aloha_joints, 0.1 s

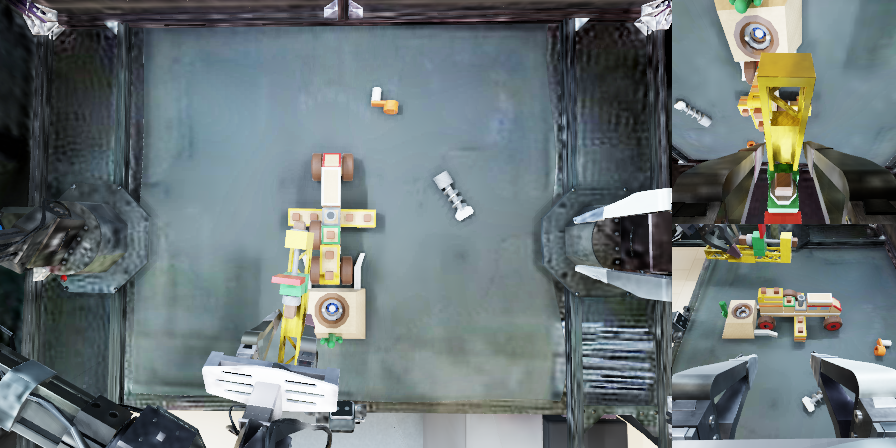R joints -1 -62 40 1 58 0, -4 -261 320, -1 80 -60, 100 0 -1, 43. L joints -30 15 -11 28 95 63, -108 68 210, 49 -11 -86, 9 99 -7, 31. Camera -1 1 700, 4 2 -100, 1 -100 -2
[-0.519, 0.268, -0.196, 0.495, 1.660, 1.099, 0.51, -0.013, -1.090, 0.697, 0.009, 1.012, 0.001, 0.71]

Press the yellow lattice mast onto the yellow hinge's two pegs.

[-0.368, 0.368, -0.316, 0.496, 1.680, 1.209, 0.01, -0.003, -1.051, 0.707, -0.007, 1.004, 0.008, 0.72]
